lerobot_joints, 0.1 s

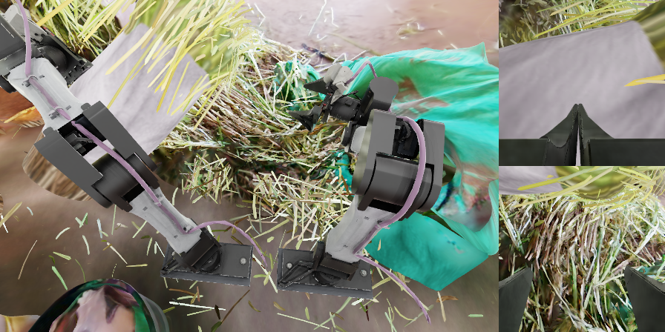R joints -12 103 44 58 -77 -12, 401 -60 288, 41 91 0, 89 -41 19, 87. L joints 51 108 103 -28 33 -12, 398 478 387, 87 19 -46, 42 -77 47, 0. Camera -85 2 842, 45 8 -89, 10 -99 -4
{"right_j1.pos": -11.7, "right_j2.pos": 103.3, "right_j3.pos": 44.3, "right_j4.pos": 57.8, "right_j5.pos": -77.2, "right_j6.pos": -12.0, "right_grip.pos": 100, "left_j1.pos": 51.0, "left_j2.pos": 108.1, "left_j3.pos": 102.6, "left_j4.pos": -28.1, "left_j5.pos": 33.3, "left_j6.pos": -11.7, "left_grip.pos": 0}

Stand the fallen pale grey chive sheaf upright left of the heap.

{"right_j1.pos": -11.7, "right_j2.pos": 103.3, "right_j3.pos": 44.3, "right_j4.pos": 57.8, "right_j5.pos": -77.2, "right_j6.pos": -12.0, "right_grip.pos": 100, "left_j1.pos": 48.5, "left_j2.pos": 113.2, "left_j3.pos": 109.9, "left_j4.pos": -25.8, "left_j5.pos": 29.8, "left_j6.pos": -15.0, "left_grip.pos": 0}
